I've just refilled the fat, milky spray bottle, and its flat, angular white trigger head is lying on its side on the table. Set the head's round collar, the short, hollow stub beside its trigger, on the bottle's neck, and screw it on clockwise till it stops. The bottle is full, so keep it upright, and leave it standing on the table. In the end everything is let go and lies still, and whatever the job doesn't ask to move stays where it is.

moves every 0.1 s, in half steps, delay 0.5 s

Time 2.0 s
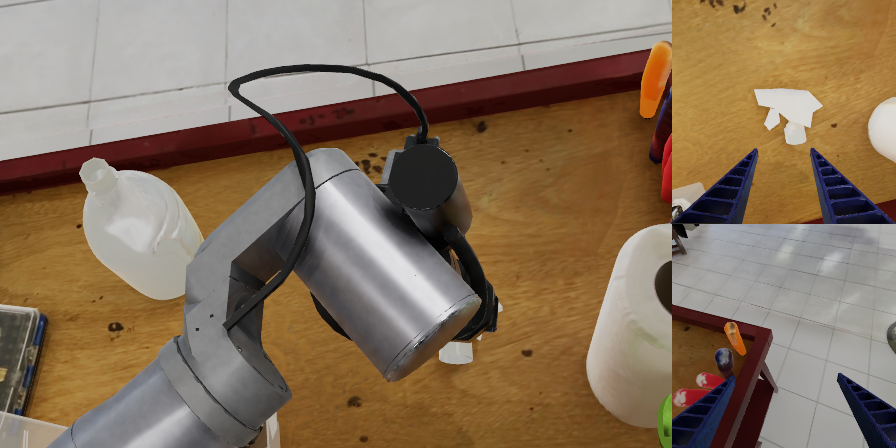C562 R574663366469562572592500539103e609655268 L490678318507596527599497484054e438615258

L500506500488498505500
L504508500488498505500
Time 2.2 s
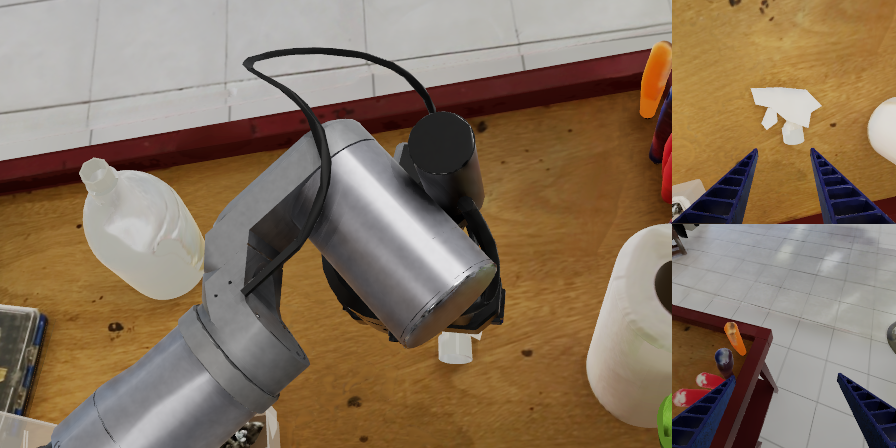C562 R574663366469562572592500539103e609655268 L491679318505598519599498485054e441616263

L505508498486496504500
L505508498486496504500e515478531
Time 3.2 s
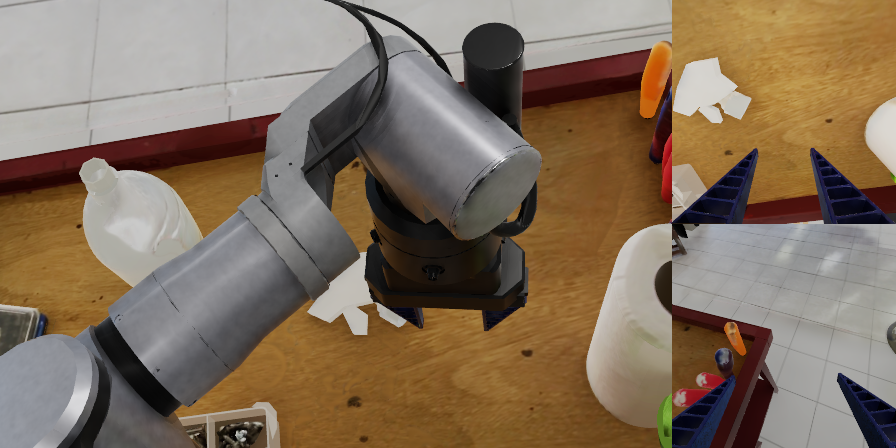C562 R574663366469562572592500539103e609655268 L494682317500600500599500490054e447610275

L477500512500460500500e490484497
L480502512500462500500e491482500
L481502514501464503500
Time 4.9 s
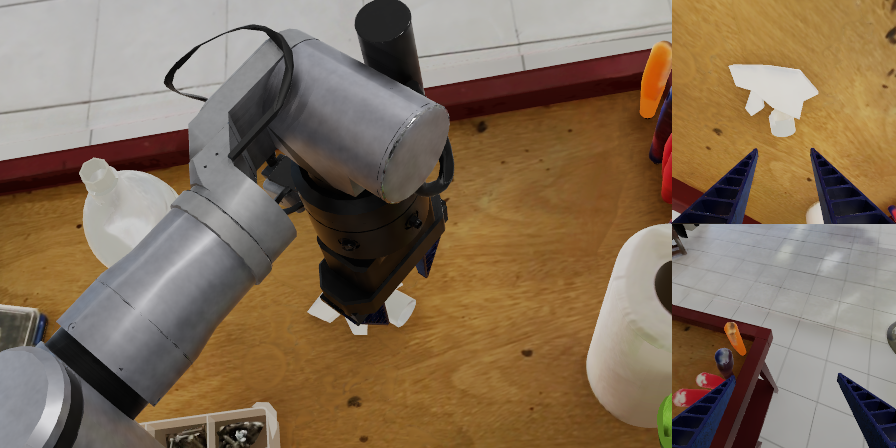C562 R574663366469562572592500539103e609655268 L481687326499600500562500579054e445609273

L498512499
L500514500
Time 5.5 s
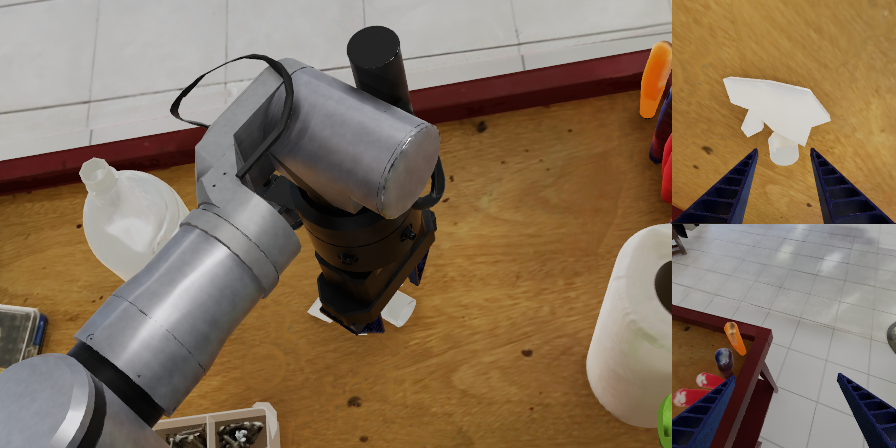C562 R574663366469562572592500539103e609655268 L480693327499600500560501580054e446612273

L501512498
L498508499500500500460
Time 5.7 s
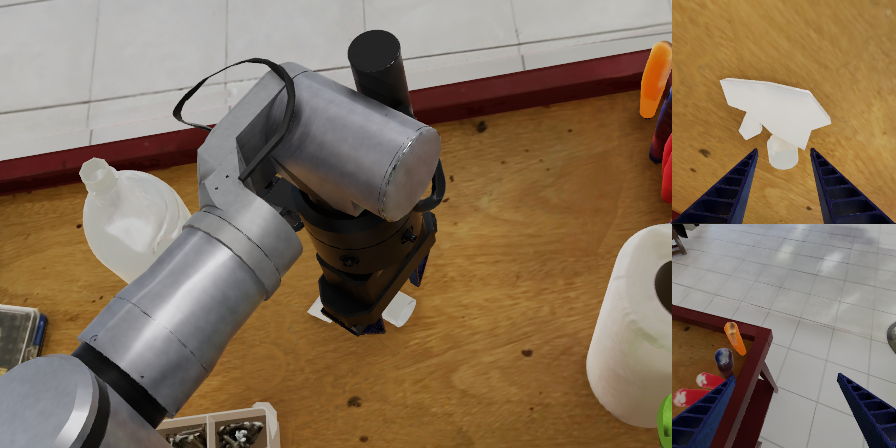C562 R574663366469562572592500539103e609655268 L480695327499600500560501580054e446612273

L501504498500500500460
L500502500500500500460
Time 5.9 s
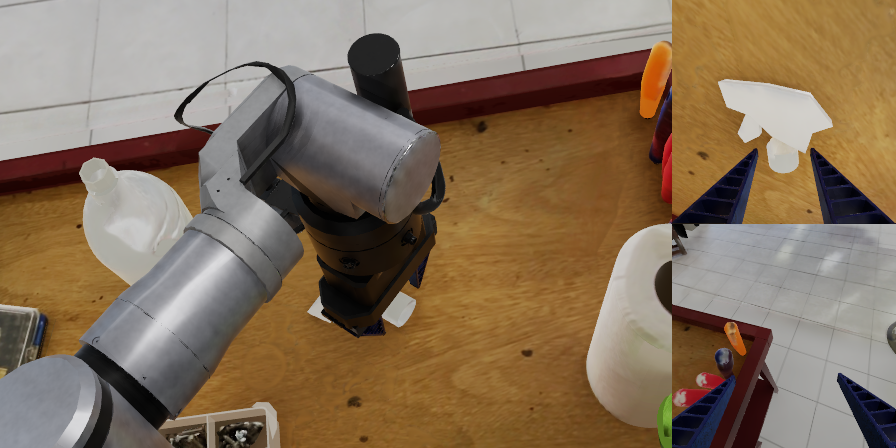C562 R574663366469562572592500539103e609655268 L479696327499600500560501580054e447613273

L500502500500500500471
L501502498500500500471
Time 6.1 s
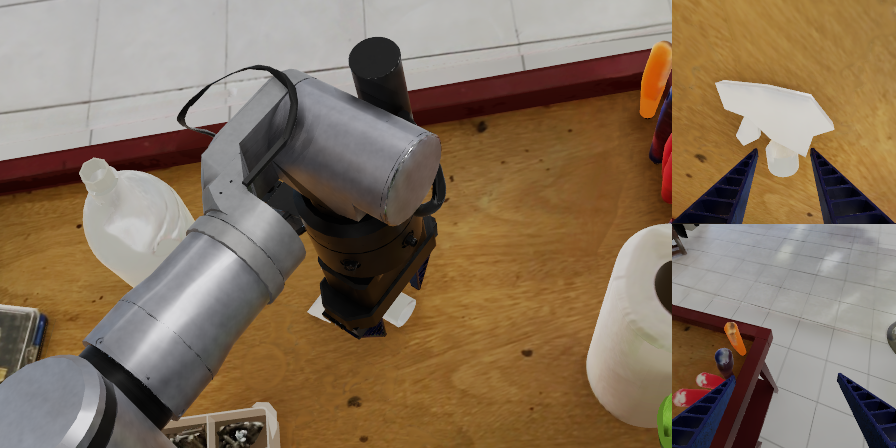C562 R574663366469562572592500539103e609655268 L480697327499600500560501580048e447613273

L501502498500500500471
hold
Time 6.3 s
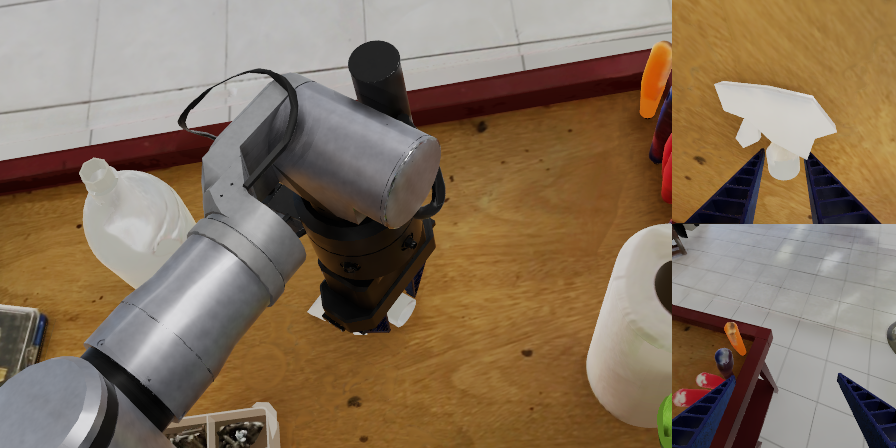C562 R574663366469562572592500539103e609655268 L479697327499600500560501580030e447613273

hold
hold
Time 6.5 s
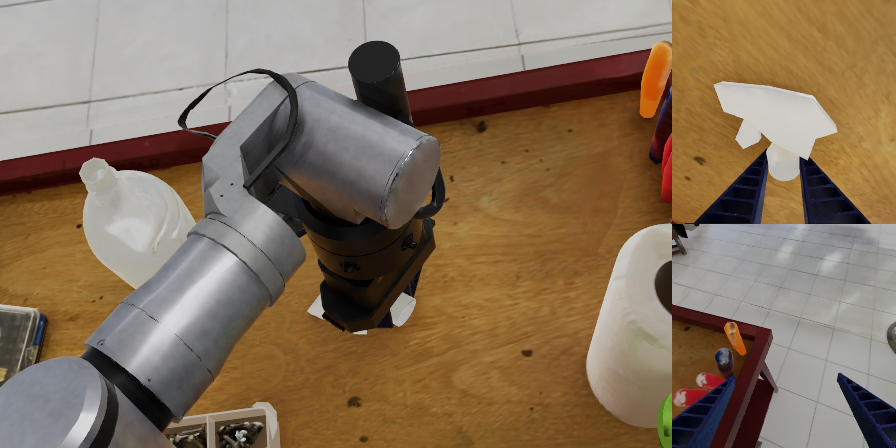C562 R574663366469562572592500539103e609655268 L479697327499600500560501580031e447614273

hold
L499476502512504500490
L498454503522508501490
L493448508530512503490
L493454508533514502490
L490456506533514502490
L486456508535514503490
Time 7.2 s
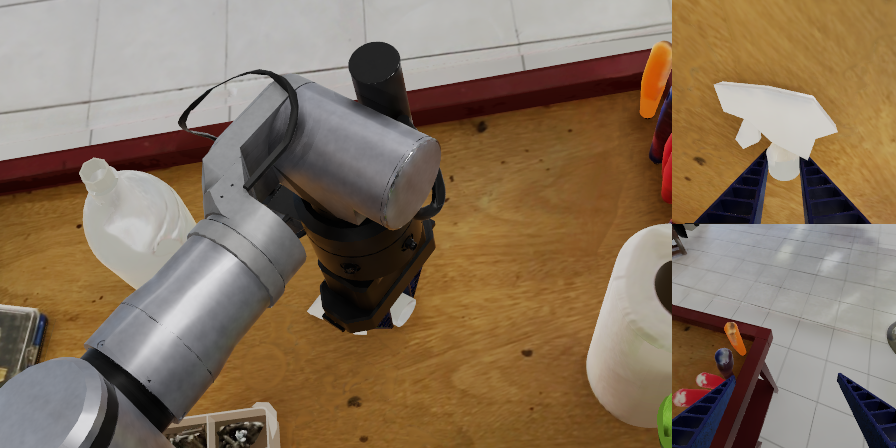C562 R574663366469562572592500539103e609655268 L479694327499600506561497579031e444612270

L482456508535514503490
L478456506534512505490
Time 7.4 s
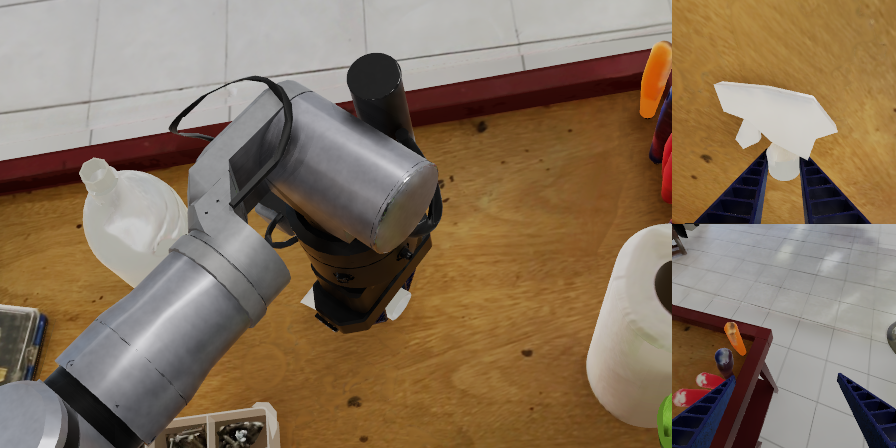C562 R574663366469562572592500539103e609655268 L478689328498598517565488575031e440609265

L472454509536512506490
L471452511535514508490
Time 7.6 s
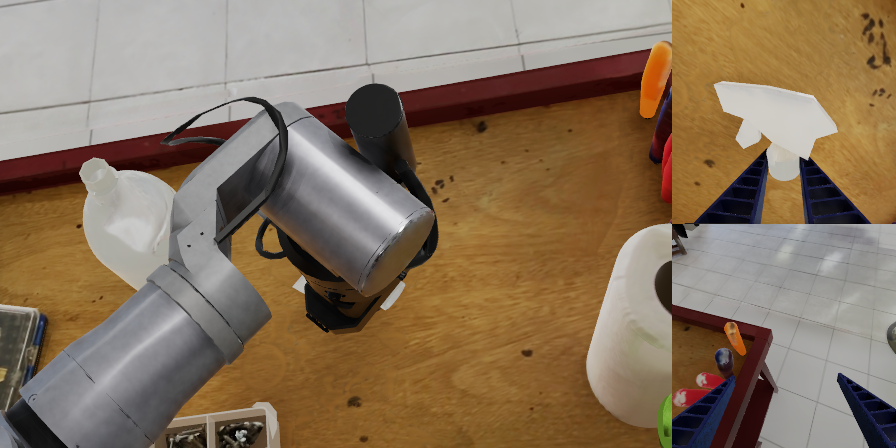C562 R574663366469562572592500539103e609655268 L477685329498595530569480570031e436607260

L465454510532512509490
L464452512533512507490e488468436
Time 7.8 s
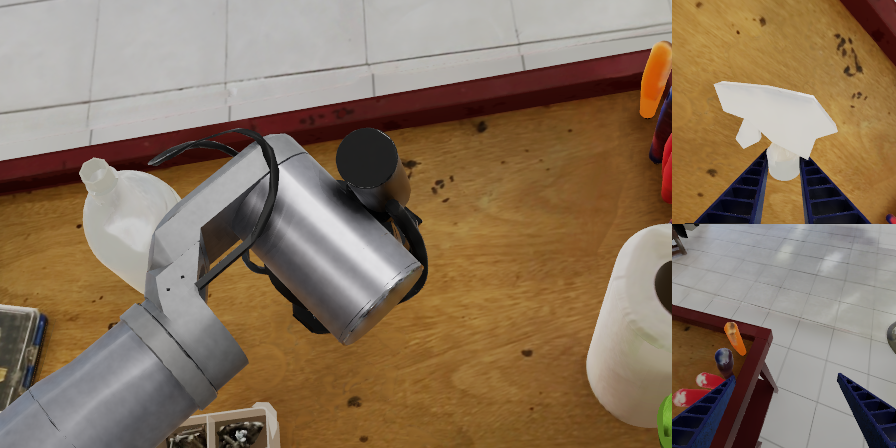C562 R574663366469562572592500539103e609655268 L475681330498592539572474565031e433604255

L456454512534510510490e489468437
L454454513534510510490
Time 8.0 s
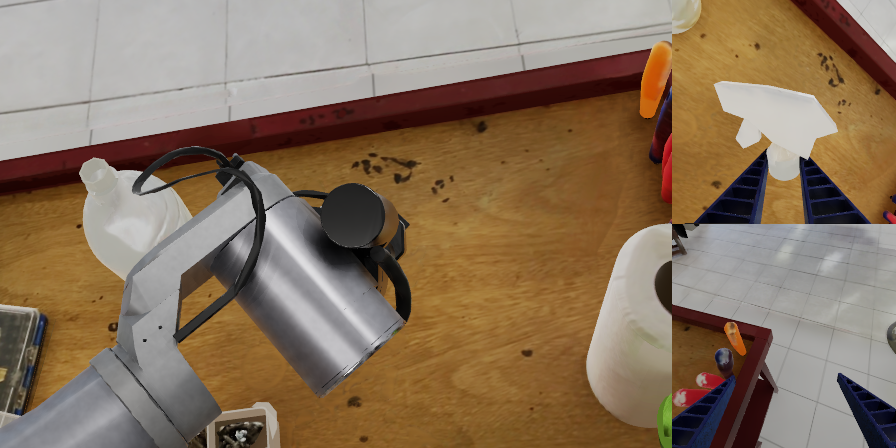C562 R574663366469562572592500539103e609655268 L472676332498586552575467557031e430601248

L451456514531512510490
L446456515532510513490
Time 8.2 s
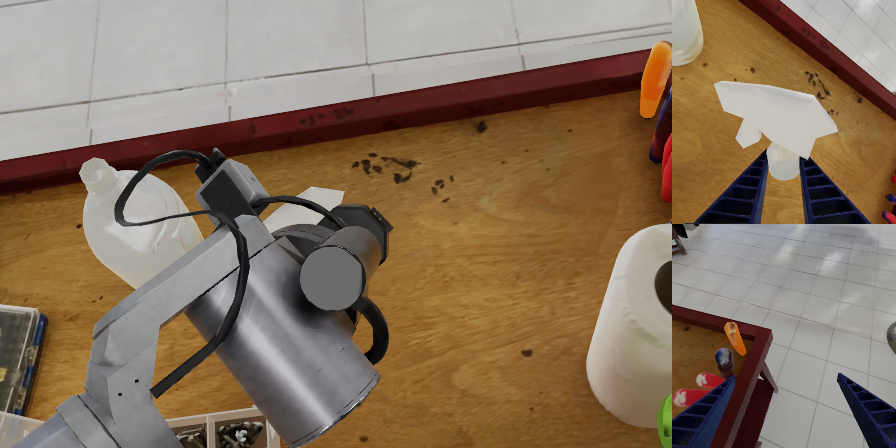C562 R574663366469562572592500539103e609655268 L469671333498579562579463549031e428597242

L439458514531510515490
L439460514531510515490
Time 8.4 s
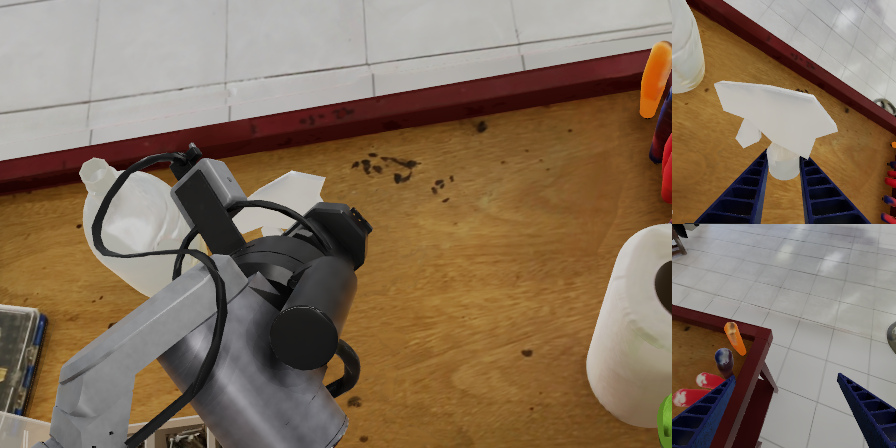C562 R574663366469562572592500539103e609655268 L463665336498567574583459539031e427592234

L434462516530510517490
L434464516530510517490
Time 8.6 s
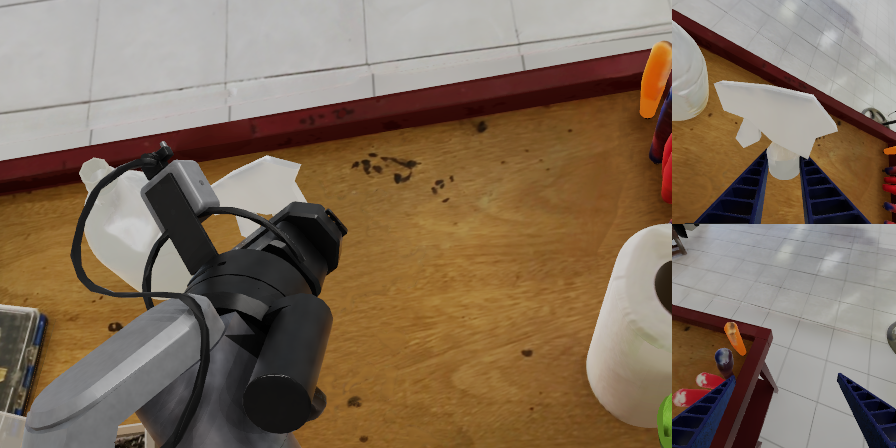C562 R574663366469562572592500539103e609655268 L458659337500557582586458530031e427589229

L428466517530510517490e521586443
L428468517529510518490
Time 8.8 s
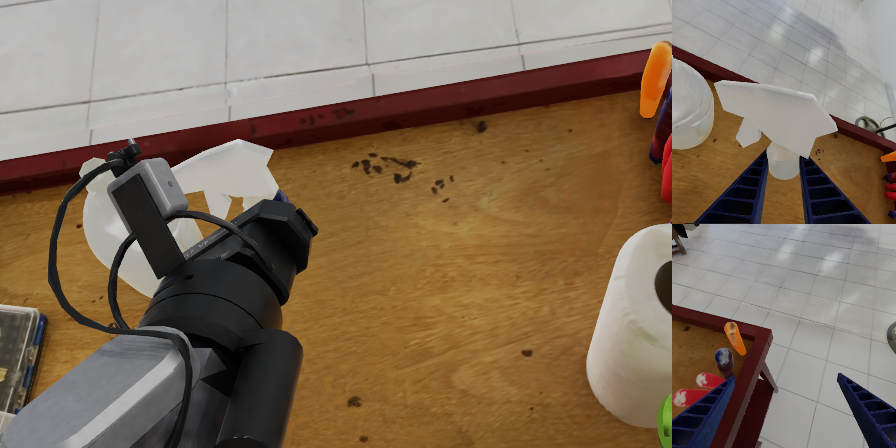C562 R574663366469562572592500539103e609655268 L454656339501550587588459523031e427588226

L427470516528510520490
L436476517524510518490
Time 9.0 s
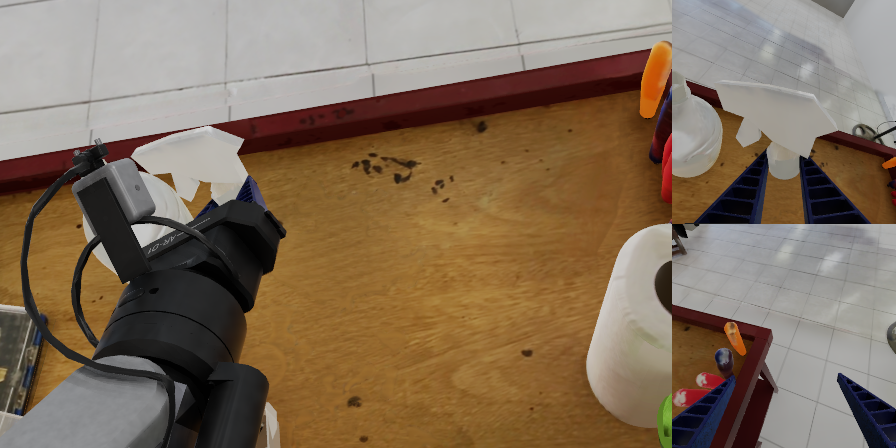C562 R574663366469562572592500539103e609655268 L447650341503537593592463512031e428591220

L455484511516504512490
L462486511515506511490
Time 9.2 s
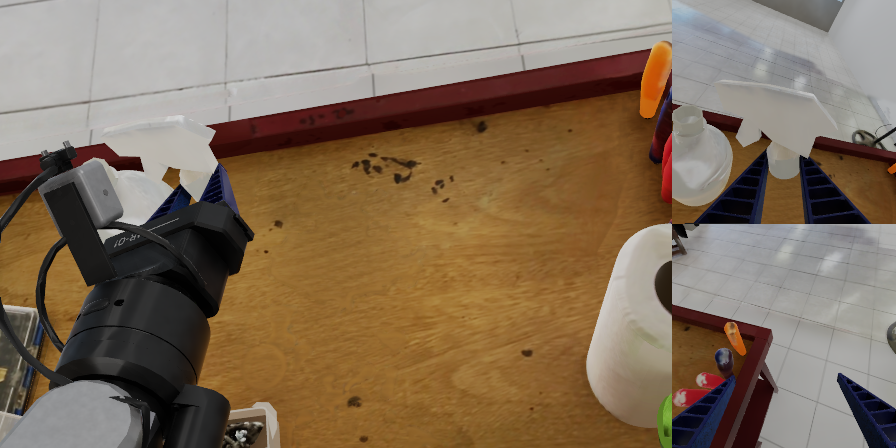C562 R574663366469562572592500539103e609655268 L443648342505529595594467505031e430598216

L466488508516510513490
L461490508515506511490
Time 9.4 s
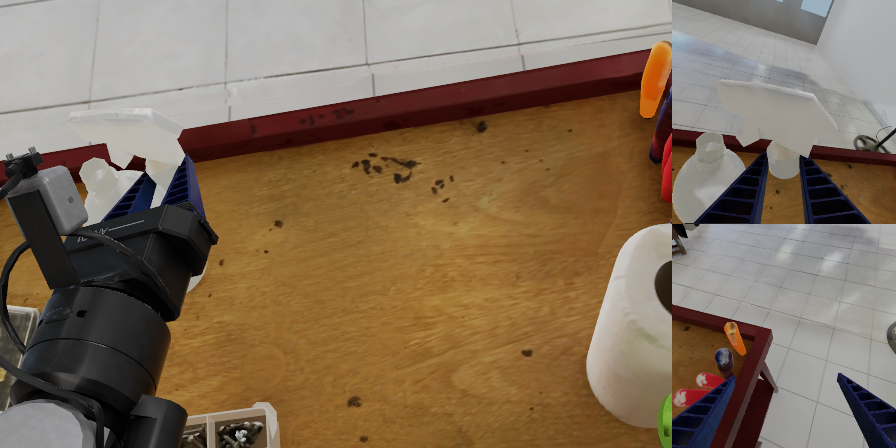C562 R574663366469562572592500539103e609655268 L437645344508520598597474497031e433609212

L473492508511504509490
L478496506509504509490
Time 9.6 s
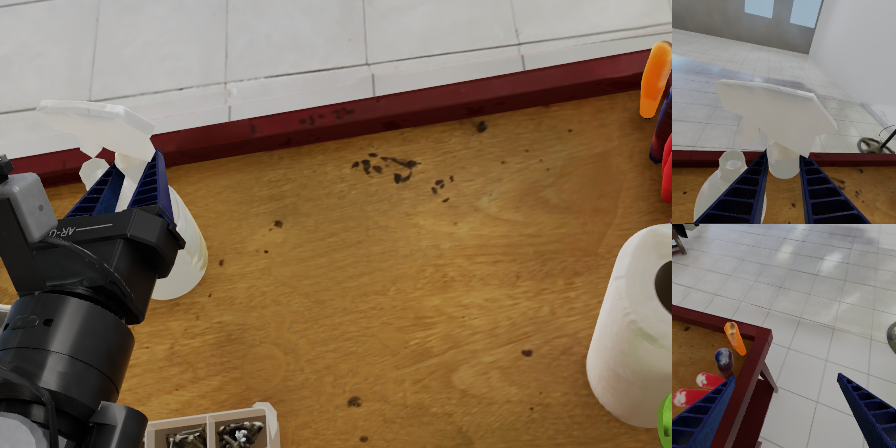C562 R574663366469562572592500539103e609655268 L432644345511513598598480492031e437619213

L481500505509506509490
L482500504508504507490
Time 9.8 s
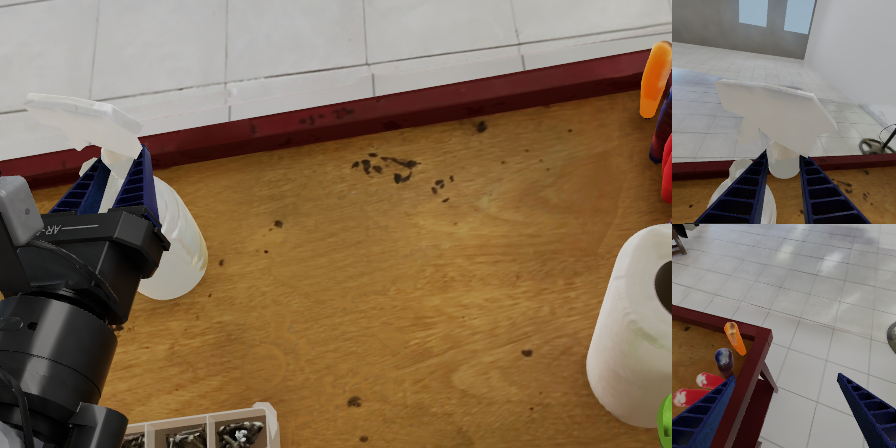C562 R574663366469562572592500539103e609655268 L429643346514510599598484488031e439623214

L485498503506502506490e498502515
L486498504506504506490e496498516
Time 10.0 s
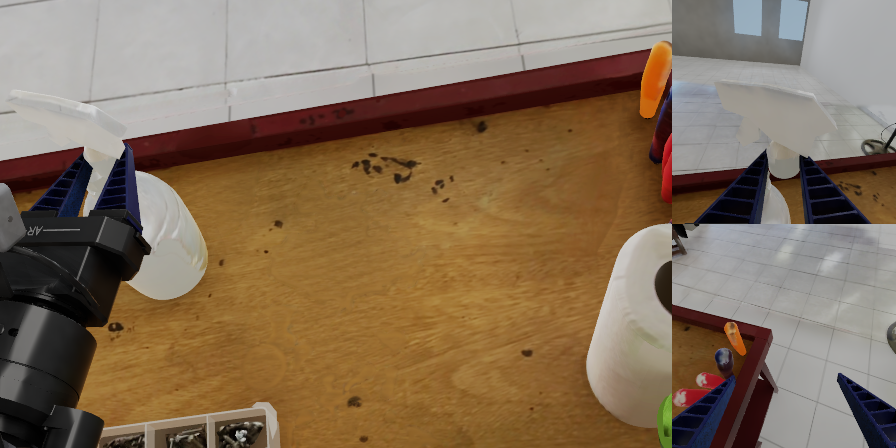C562 R574663366469562572592500539103e609655268 L427643346516506598598489484031e441627217

L487500502503506506490
L486500504504504505490
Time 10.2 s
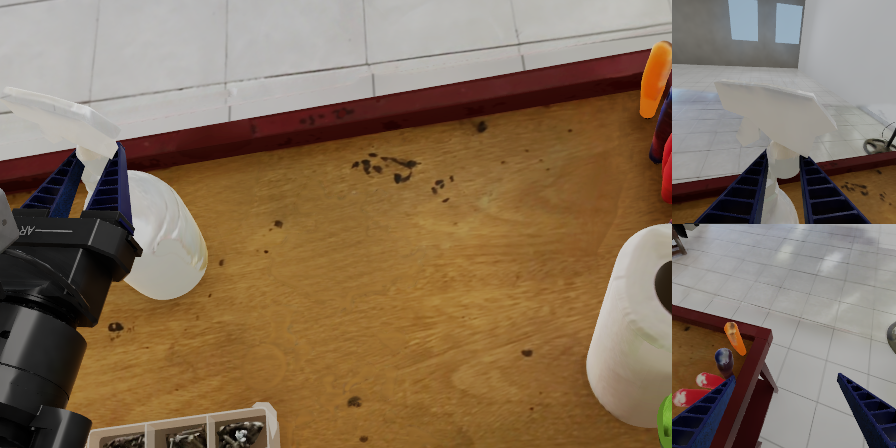C562 R574663366469562572592500539103e609655268 L426643346518504598598492482031e442629219

L489498503
L495498502
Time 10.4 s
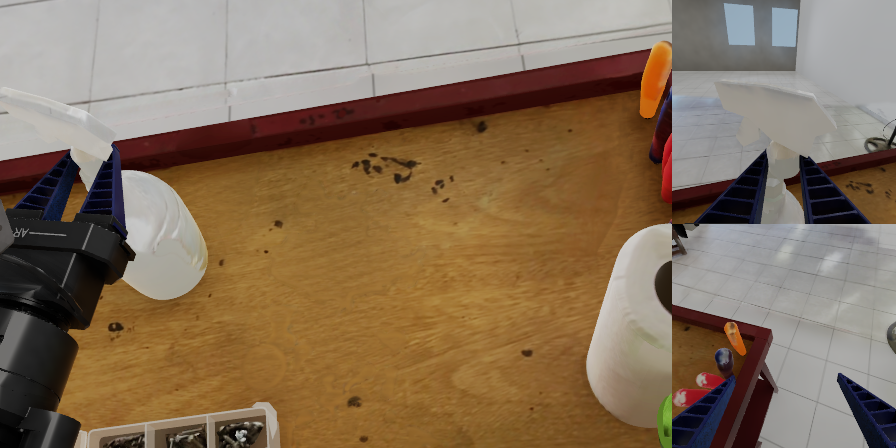C562 R574663366469562572592500539103e609655268 L424643347519502598598494481031e442630221

L497496501
L497496501
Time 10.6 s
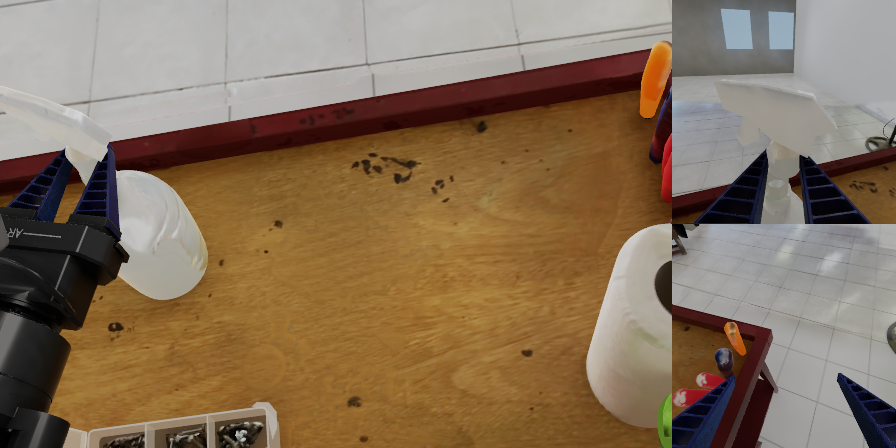C562 R574663366469562572592500539103e609655268 L423644347522501598598498478031e442630223

L497496501
L497496501
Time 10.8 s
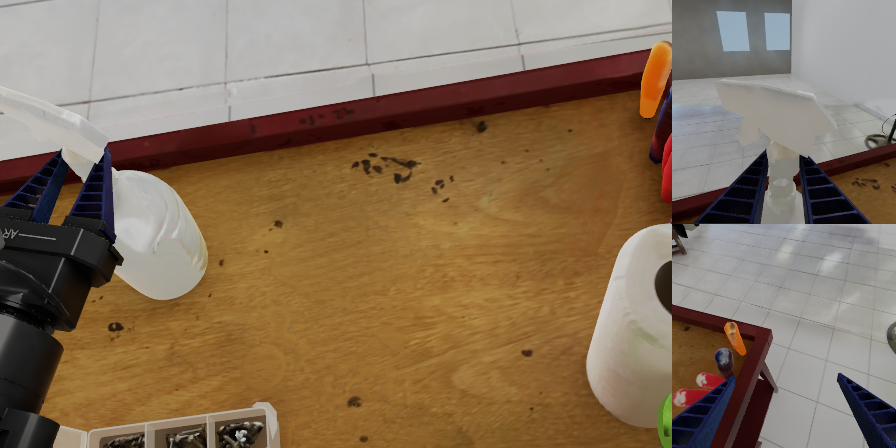C562 R574663366469562572592500539103e609655268 L422644347522501597597498478031e442630224

hold
hold
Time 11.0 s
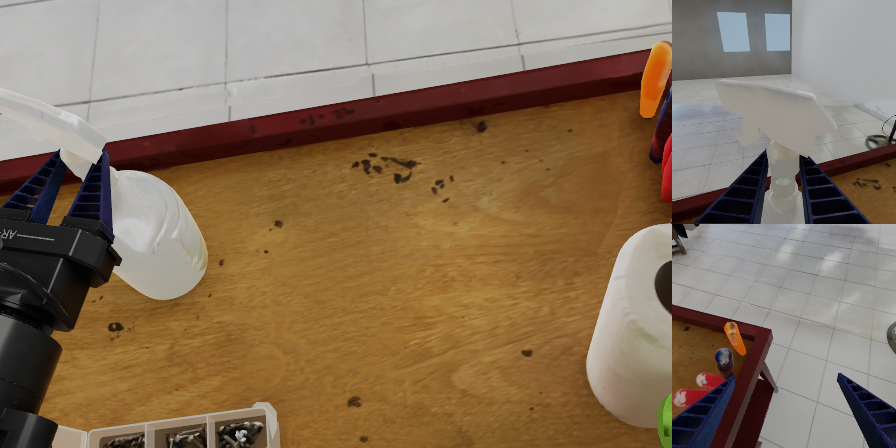C562 R574663366469562572592500539103e609655268 L422643347522500597597498478031e442630224

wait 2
L502502501
L501508503
L501506503
L502508501
L502510501
L503510499
L503510499
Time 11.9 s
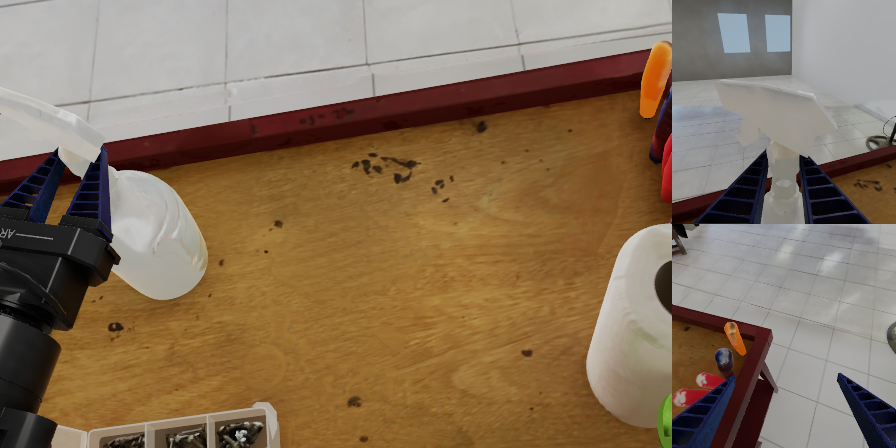C562 R574663366469562572592500539103e609655268 L422644347522500598598498478031e442630224

L500512500
L500512500
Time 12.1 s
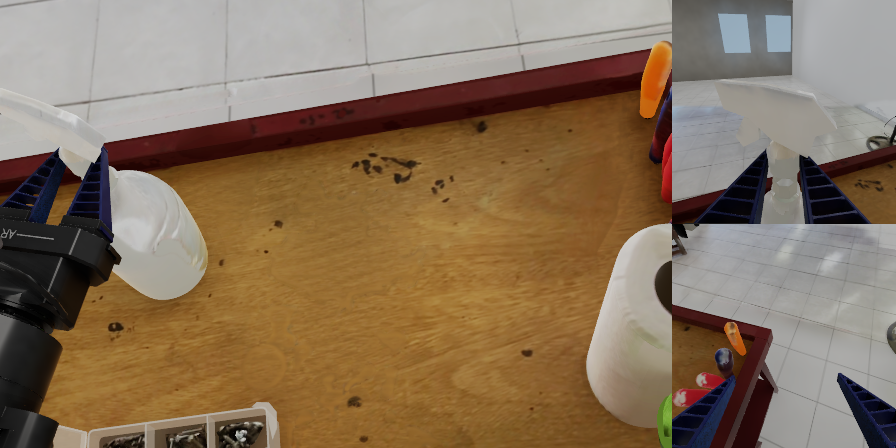C562 R574663366469562572592500539103e609655268 L422644347522500598598498478031e442631225

L502510501
L503510499
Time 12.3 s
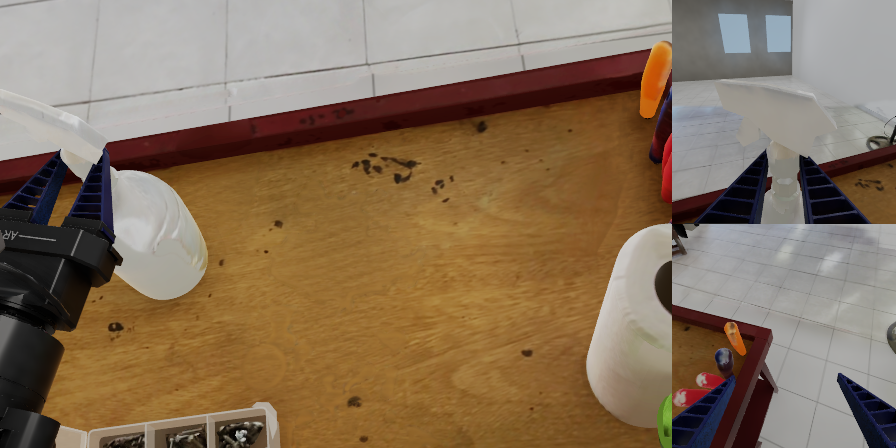C562 R574663366469562572592500539103e609655268 L422645347522500598598498478031e443631225

L503512499
L502514501
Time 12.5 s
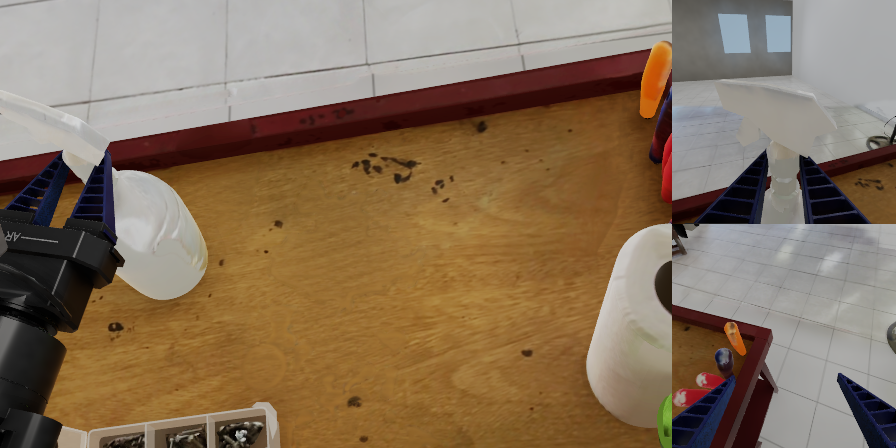C562 R574663366469562572592500539103e609655268 L422646347522500598598498478031e443631225

L500510500
L500508500
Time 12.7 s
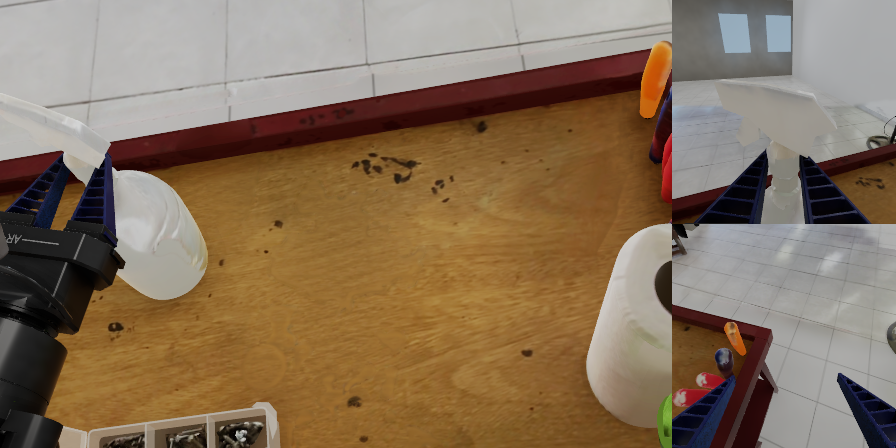C562 R574663366469562572592500539103e609655268 L422647347522500598598498478031e443632225

L502510501
L502512501
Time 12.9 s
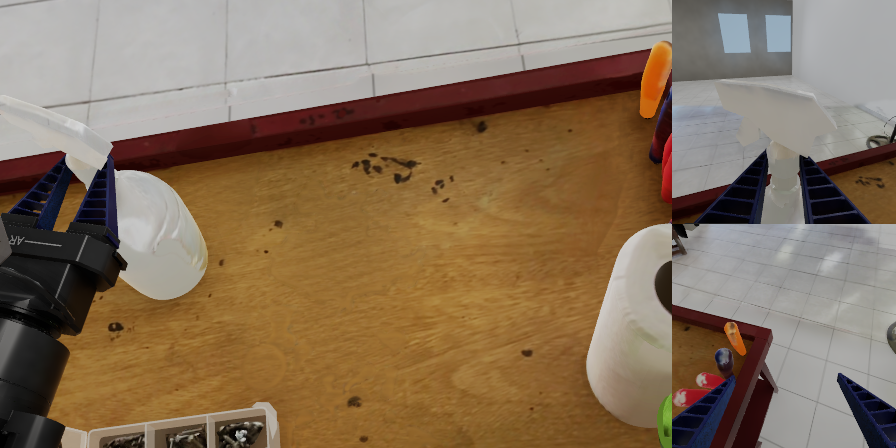C562 R574663366469562572592500539103e609655268 L422648347522500598598498478031e443632226

L502508501
L500504500
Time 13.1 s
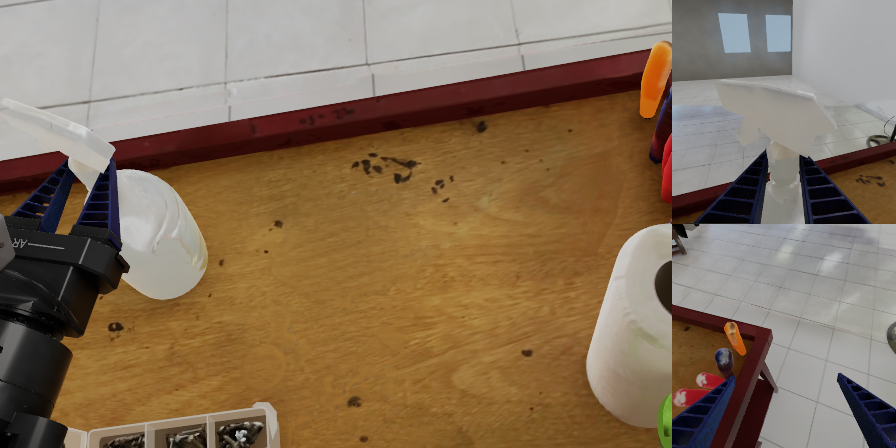C562 R574663366469562572592500539103e609655268 L422649347522500598598498478031e444632226

L501504498
L501504498
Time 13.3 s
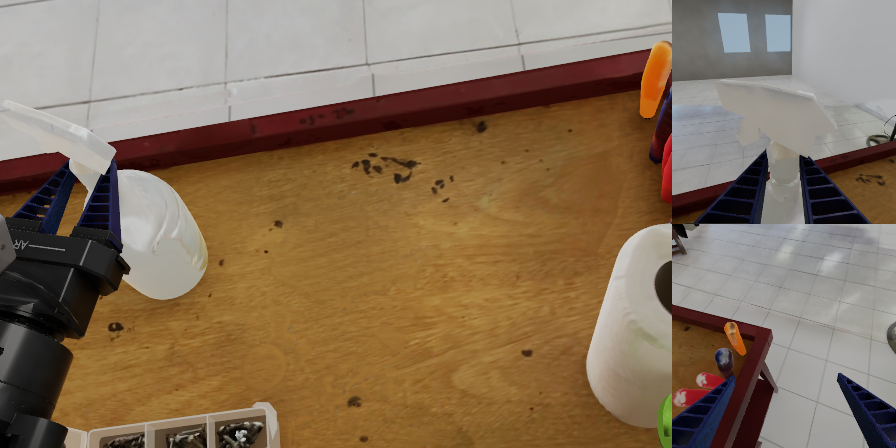C562 R574663366469562572592500539103e609655268 L422649347522500598598498478031e444633226

L501504498
L500504500
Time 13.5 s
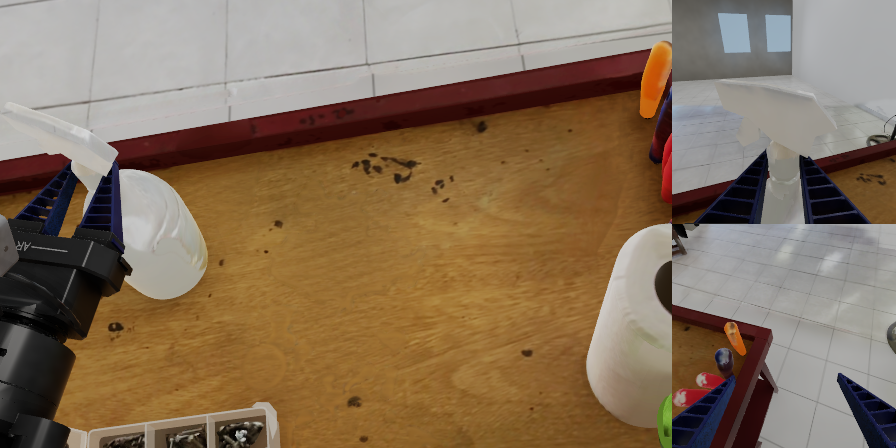C562 R574663366469562572592500539103e609655268 L422650347522500598598498478031e444633227

L500504500
L500504500
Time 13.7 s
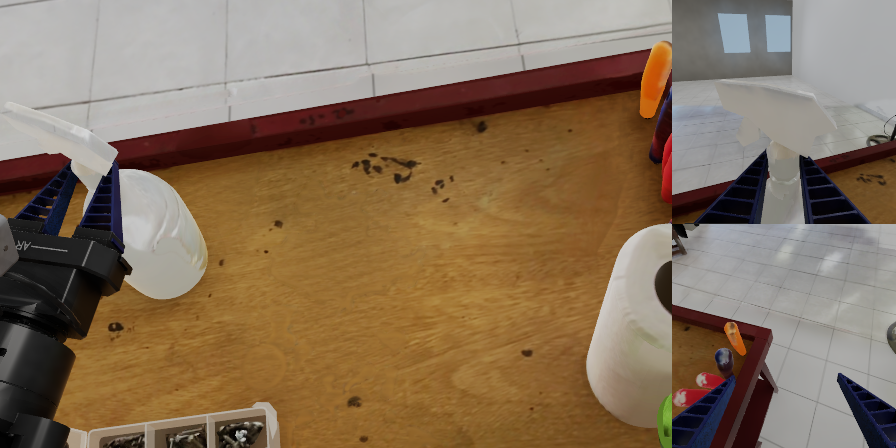C562 R574663366469562572592500539103e609655268 L422650347522500598597498478031e444633227

L500504500
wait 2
L501504498499500502517
L501504498499500502517
L500502500500500500514
L499494502
L502494501
L500496500
hold
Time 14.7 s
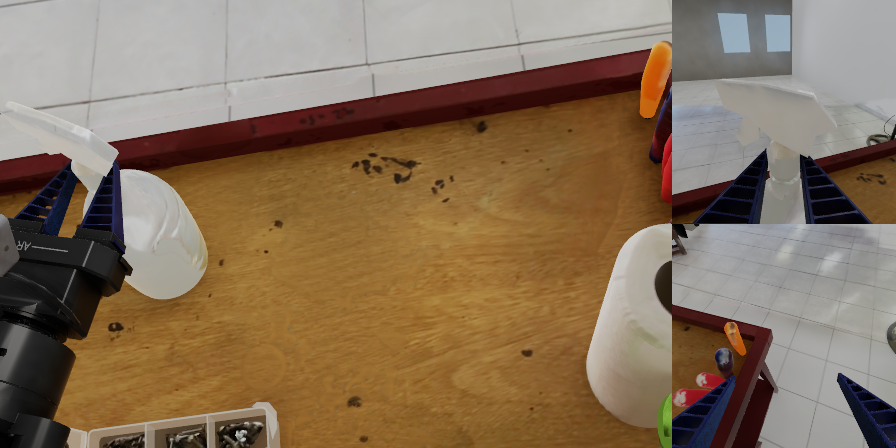C562 R574663366469562572592500539103e609655268 L422651347522501597597499478044e444633227

L493498471497500498500
L487498442493500496500
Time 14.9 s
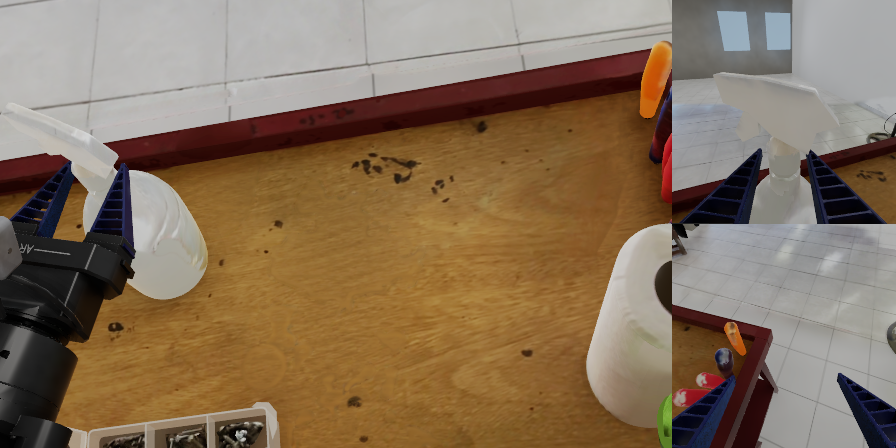C562 R574663366469562572592500539103e609655268 L422651347522501597597499478046e444633227

L487498442493500496500
L490496456483500490500
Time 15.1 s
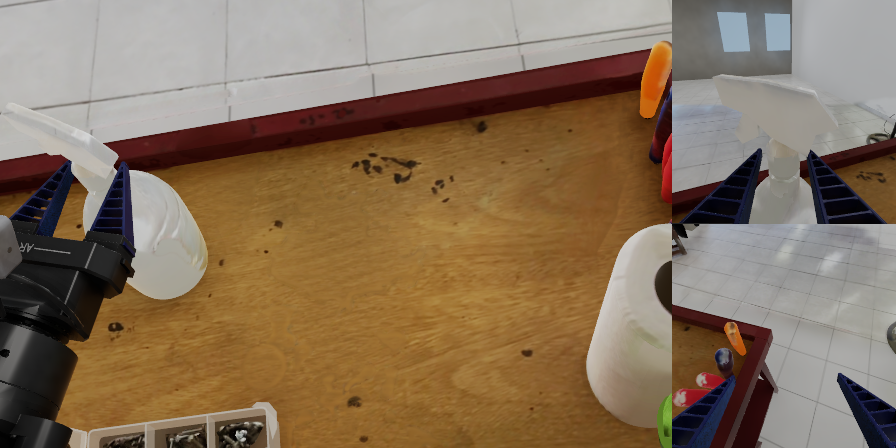C562 R574663366469562572592500539103e609655268 L422650347522500597597499478046e444633227

L494494462469500485500
L496490466465500485500
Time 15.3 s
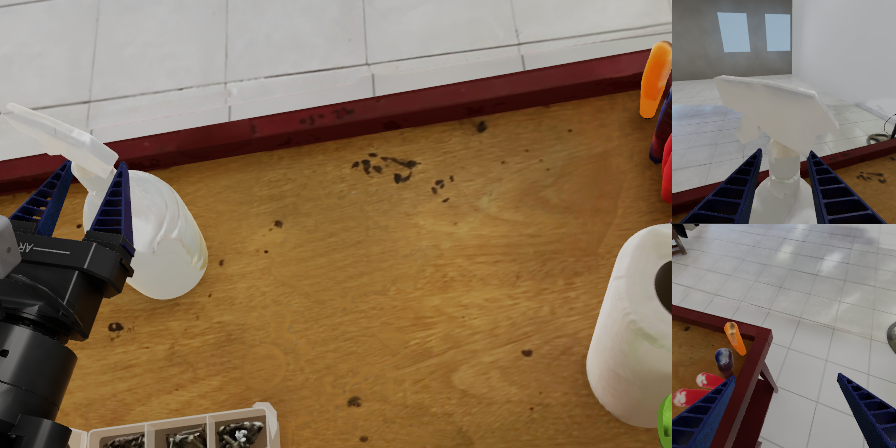C562 R574663366469562572592500539103e609655268 L421650344522502597597497478046e444632223

L500492468465500485500
L499490474464500487500
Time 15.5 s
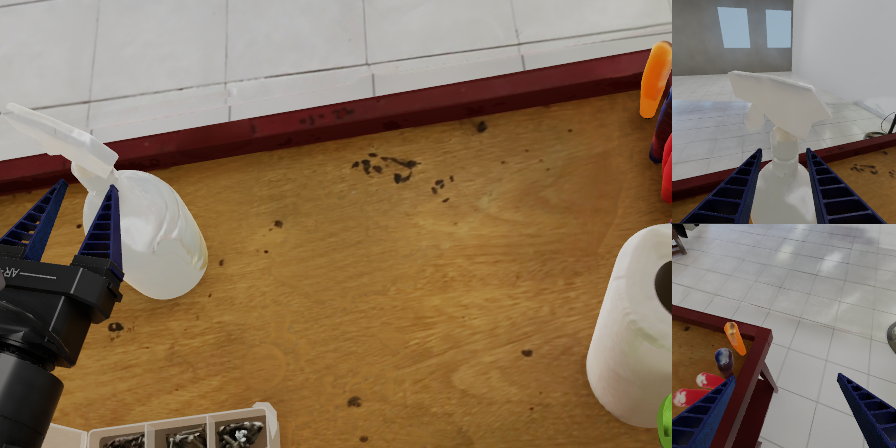C562 R574663366469562572592500539103e609655268 L420650339522503597597496478046e443630219

L499488477463498488500
L501484482464496491500
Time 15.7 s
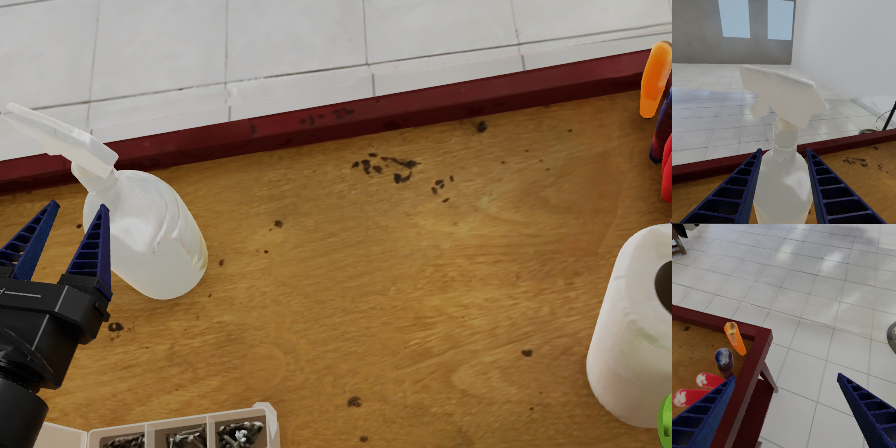C562 R574663366469562572592500539103e609655268 L419649335522512597597487480046e440624215

L503484486463496493500
L502480492463494493500
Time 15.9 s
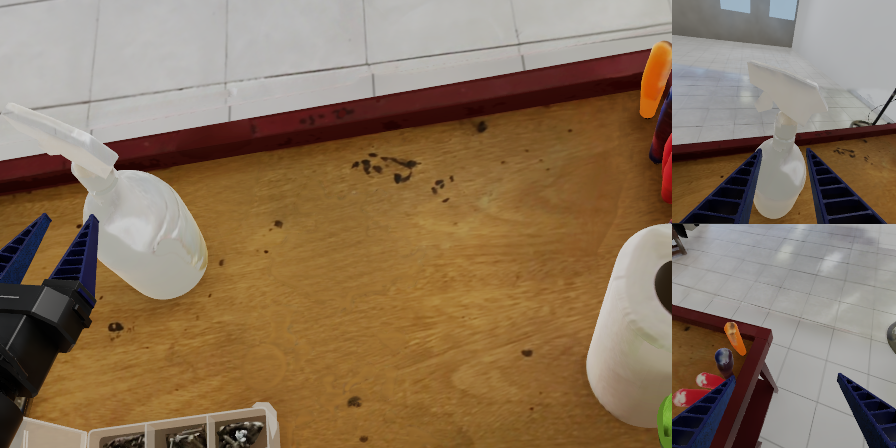C562 R574663366469562572592500539103e609655268 L418647331523526594596477483046e434612211

L501480494463492493500
L503478499463490496500
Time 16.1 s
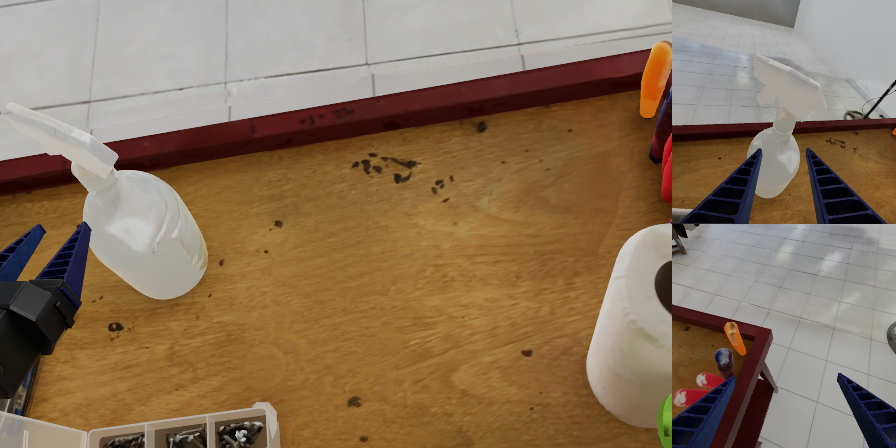C562 R574663366469562572592500539103e609655268 L418646330523535591595472486046e432603211

L503478502463490497500
L505478507464488498500
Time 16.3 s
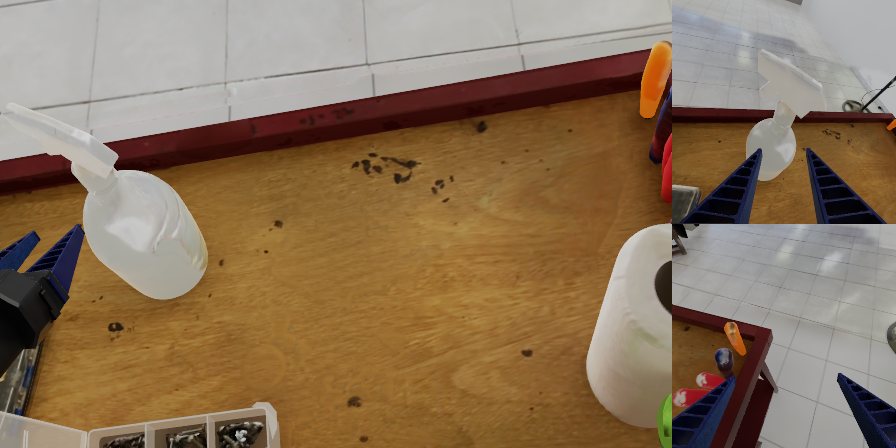C562 R574663366469562572592500539103e609655268 L418644328523546586594467492046e430592213

L501476510466486499500
L505474516465484501500
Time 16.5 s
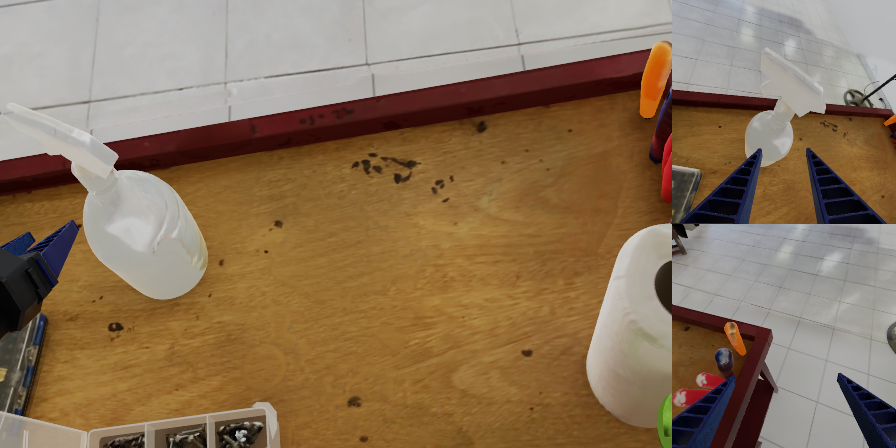C562 R574663366469562572592500539103e609655268 L418642328522556580593464500046e429580217

L503474520467482502500
L503476520469480503500
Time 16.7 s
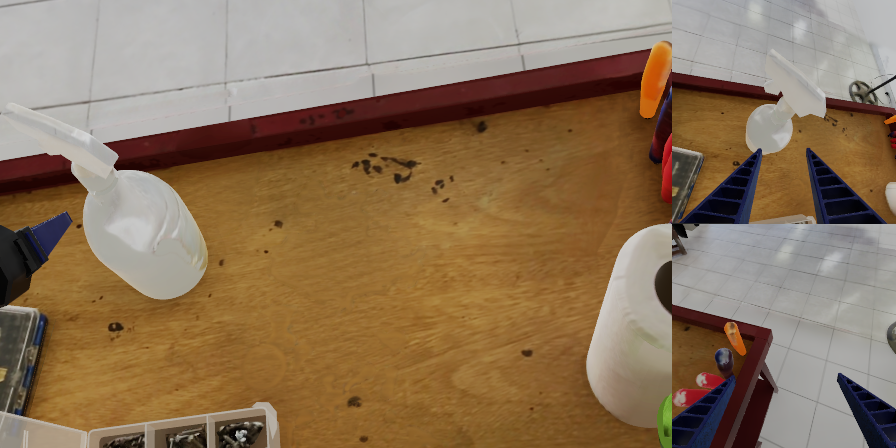C562 R574663366469562572592500539103e609655268 L418639328519569570592463512046e430570224

L501482519469476503500
L502484524470476504496
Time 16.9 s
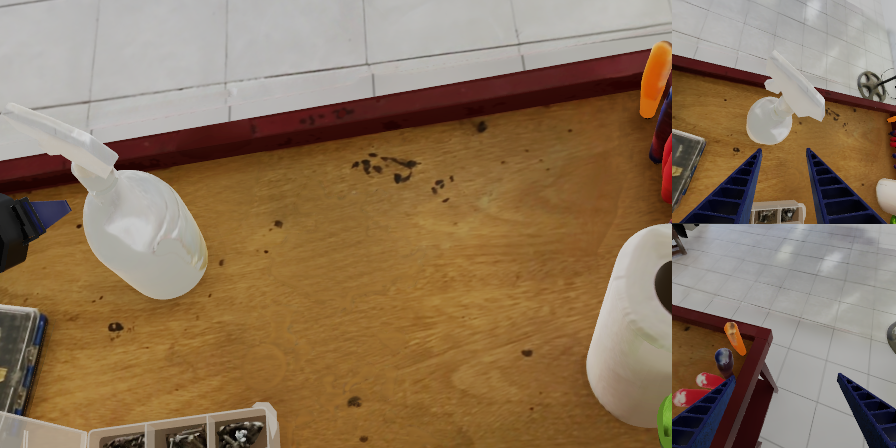C562 R574663366469562572592500539103e609655268 L419637330516577561591464522046e431563230

L501486526473474503500
L501488526475472504500
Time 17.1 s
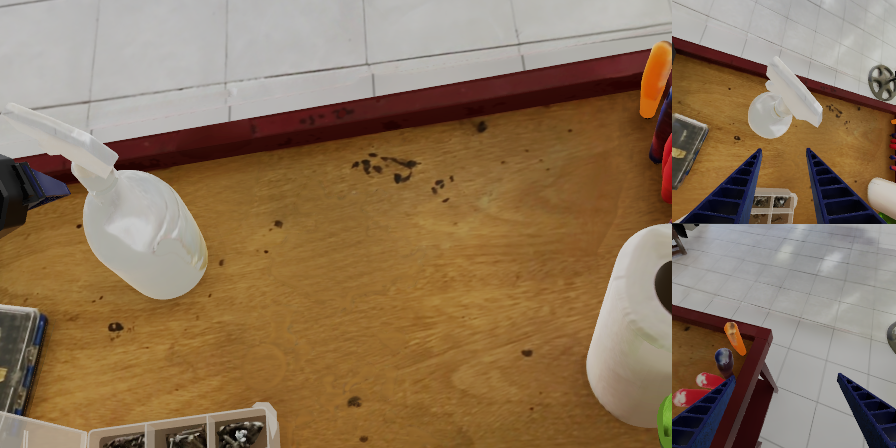C562 R574663366469562572592500539103e609655268 L420634332511584553589468532046e434557238

L501490526475472504500
L500494516486482501500
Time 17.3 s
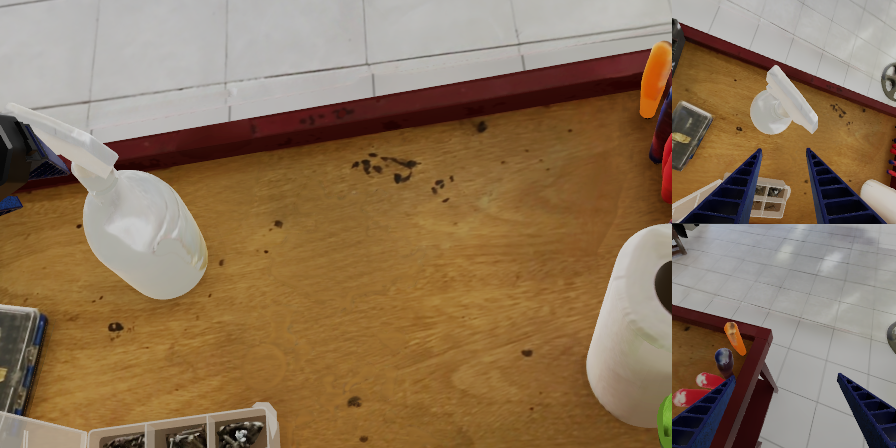C562 R574663366469562572592500539103e609655268 L420632334506590543586473543046e439552247

L497498514490482501500
L498500512487478502500
